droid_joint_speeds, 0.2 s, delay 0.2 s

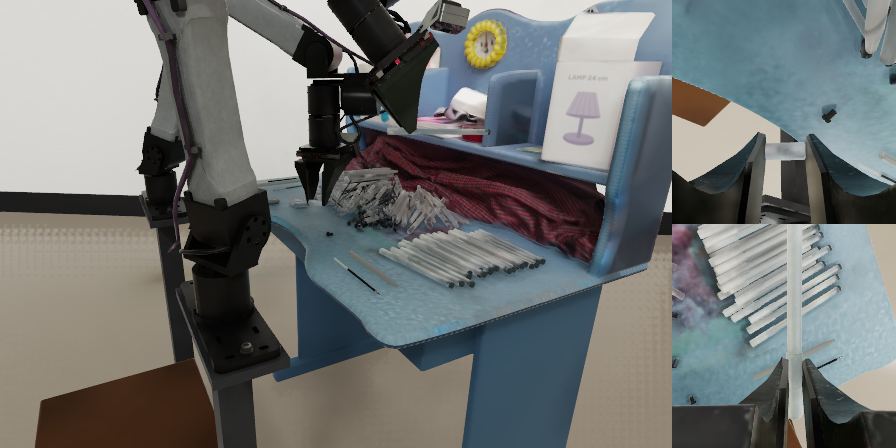R joints 26 82 80 -66 34 38, 293 -195 209, 52 -38 -76, -38 -91 19, 8. L joints -41 108 79 -59 1 -82, 237 -7 56, 1 -3 -100, 65 -76 3, 24. Camera -100 -725 291, 43 83 -34, 89 -46 0

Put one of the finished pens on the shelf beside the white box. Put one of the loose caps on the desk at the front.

[-0.22, 0.29, 0.26, 0.21, -0.36, -0.58, 1.00, -0.17, 0.19, 0.22, 0.00, 0.00, -0.03, 1.00]
